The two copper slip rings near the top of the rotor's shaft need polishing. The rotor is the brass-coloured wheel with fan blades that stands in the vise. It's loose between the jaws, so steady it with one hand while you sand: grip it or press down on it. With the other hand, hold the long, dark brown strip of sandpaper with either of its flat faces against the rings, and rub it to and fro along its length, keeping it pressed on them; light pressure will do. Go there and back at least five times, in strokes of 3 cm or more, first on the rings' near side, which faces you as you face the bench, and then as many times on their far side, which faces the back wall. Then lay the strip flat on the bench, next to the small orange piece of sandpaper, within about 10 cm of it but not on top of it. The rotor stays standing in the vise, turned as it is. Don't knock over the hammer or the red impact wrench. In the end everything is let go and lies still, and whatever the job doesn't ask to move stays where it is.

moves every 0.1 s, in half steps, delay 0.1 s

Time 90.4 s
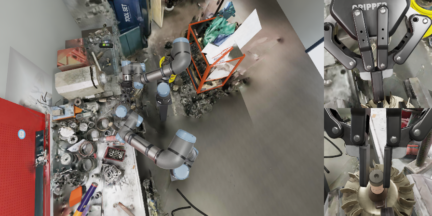C572 R423818371501562422400496495002 L427811367497583556600507496018

R501498490
R502504514
R502508536
R502510549
R502510555
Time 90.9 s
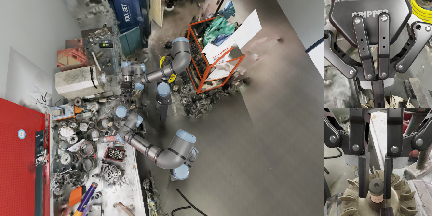C572 R424818370501562422400496495002 L427811367497583556600507496018

R501510559
R502508549
R502506538
R503502512
R501498488
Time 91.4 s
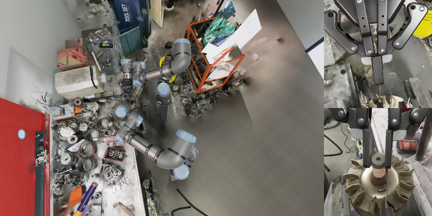C572 R424820377501562422400495495002 L427811367497583556600507496018

R500494466
R500492452
R500490446
R501490442
R502492452
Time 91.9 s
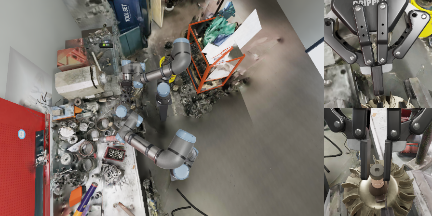C572 R423819373501562422400496495002 L427811367497583556600507496018

R500494462
R501498488
R501502510
R502506530
R503508543
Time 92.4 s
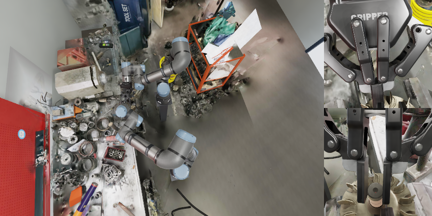C572 R424818369501562422400496495002 L427811367497583556600507496018

R502508549
R502510551
R501508542
R502508534
R501504522
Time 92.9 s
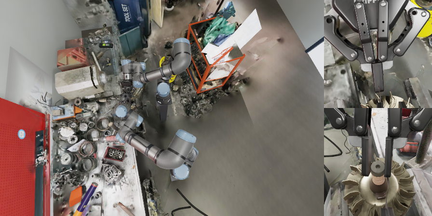C572 R424819375501562422400495495002 L427811367497583556600507496018

R502504514
R501502508
R502502504
hold
hold
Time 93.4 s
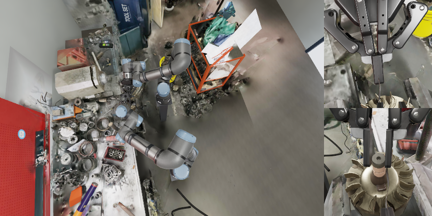C572 R424820377501562422400495495002 L427811367497583556600507496018

hold
R499500508500504498497
R496498514500508498497
R496498518500510498497
R494496519500512498497
R494496515500510498497
R497498512500506500497
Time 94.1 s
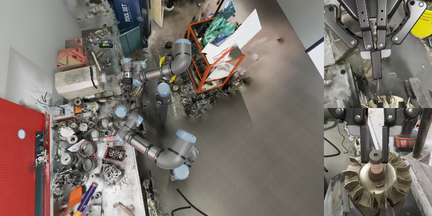C572 R423819379499562422400496498002 L427811367497583556600507496018

R499500506
hold
hold
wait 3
R500500498502502502497
R501502494503502506497
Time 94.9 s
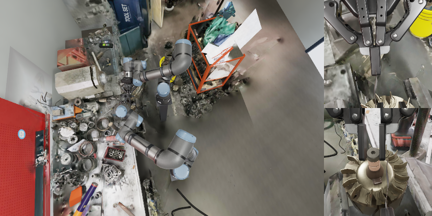C572 R423819380498562422400496500002 L427811367497583556600507496018

R501504490505504511497
R502506486507500513497
R504506484506496515497
R505506489505492513497
R507504491503490510497
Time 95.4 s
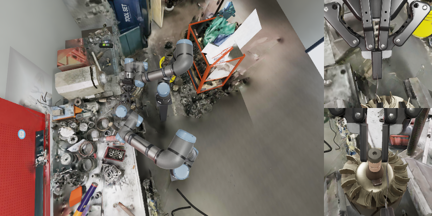C572 R423820379494564423400491501002 L427811367497583556600507496018

R507502495501490506497
R504502496502492504497
R504502498502494502497
hold
hold
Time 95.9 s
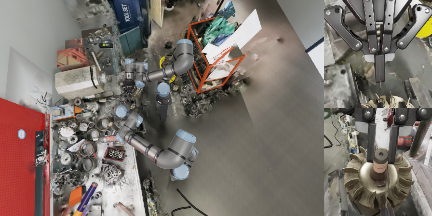C572 R424820378494564424401487497003 L427811367497583556600507496018

hold
hold
R500498486
R499494474
R500492462
R502492452
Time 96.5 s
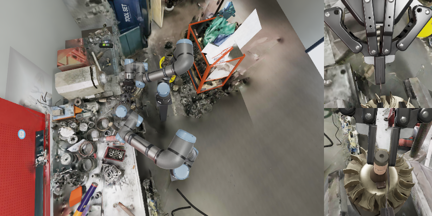C572 R424820377495565424401487496003 L427811367497583556600507496018

R502492448
R500492446
R501492456
R502494464
R503500490
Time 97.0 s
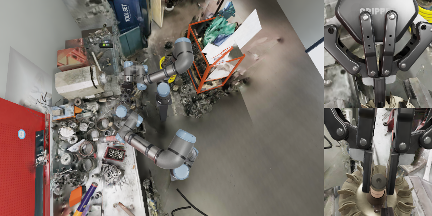C572 R424818370495565424401487496002 L427811367497583556600507496018

R503504512
R504508533
R502510549
R502512555 L496500500
R503512557 L496500498
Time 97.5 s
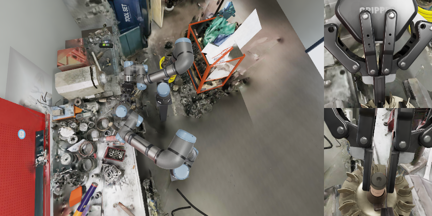C572 R424819372495565424401487496002 L427811367497583556600506496018

R503510547 L496500498
R502508536 L496500498
R501502510 L496500498
R500498486 L496500498
R500494466 L496500498
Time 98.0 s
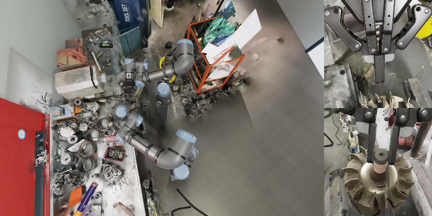C572 R424820378495565424401487496003 L427811367497583556600506496018

R500492452 L496500498
R501490444 L496500498
R501490442 L496500498
R502492450 L496500498
R500494462 L496500498
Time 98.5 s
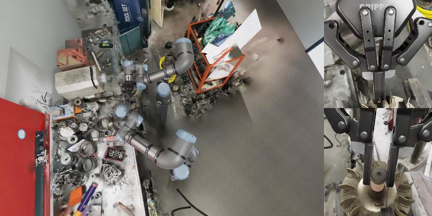C572 R424819371495565424401487496002 L427811367497583556600506496018

R501498488 L496500498
R501504512 L496500498
R502506532 L496500498
R503510547 L496500498
R502512555 L496500498
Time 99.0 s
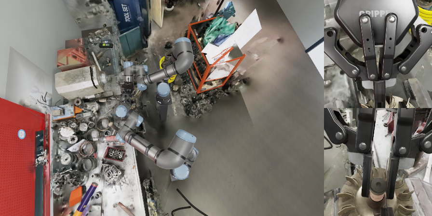C572 R424819370495565424401487496002 L427811367497583556600506496018

R501512557 L496500498
R502510549 L494500497
R502508538 L494500497
R501502510 L494500497
R500498486 L494500497
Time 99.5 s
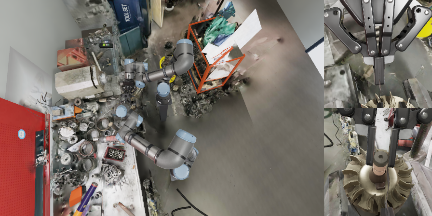C572 R424820378495565424401487496002 L427811367497583556600506496018

R500494464 L494500497
R500492450 L494500497
R501490444 L494500497
R501490442 L496500498
R502492452 L496500498
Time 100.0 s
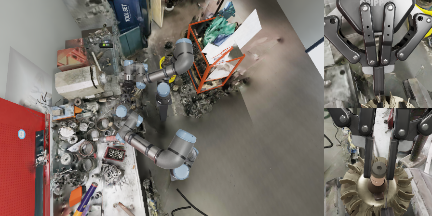C572 R424819373495565424401487496002 L427811367497583556600506496018

R500494462 L496500498
R502498486 L496500498
R501502508 L496500498
R501506528 L496500498
R501508540 L496500498
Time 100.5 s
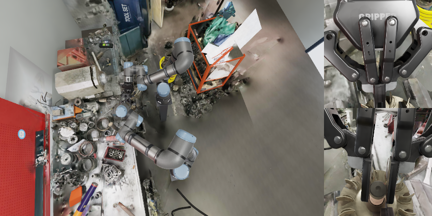C572 R424818369495565424401487496002 L427811367497583556600506496018

R502510549 L494500497
R502510551 L494500497
R501510542 L494500497
R502508532 L494500497
R502506520 L494500497
